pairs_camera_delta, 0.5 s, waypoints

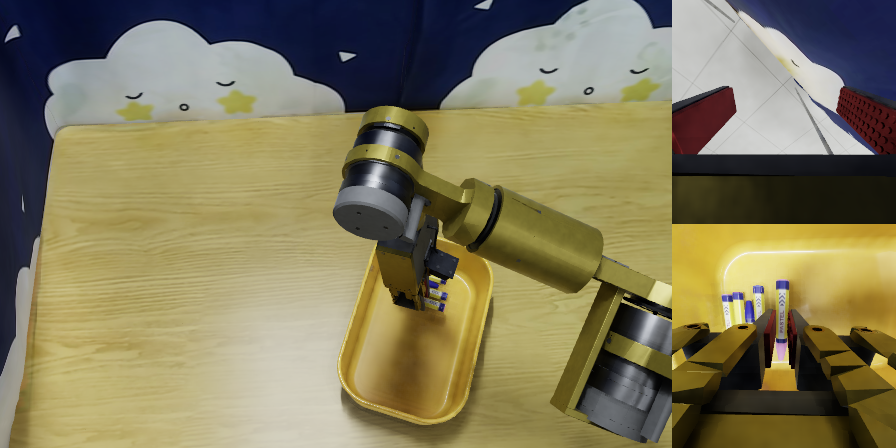R 107 94 956, 16 50 85, -34 84 -43, 10. L -425 36 711, 2 51 86, 76 55 -35, 83. Camera 934, 0 -47 -88

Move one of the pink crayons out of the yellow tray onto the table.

R: position x=+57 y=-91 z=-43 rotation rx=+0.1 ry=-0.2 rz=+0.1 grip=-3 | L: rotation rx=+0.0 ry=+0.0 rz=+0.1
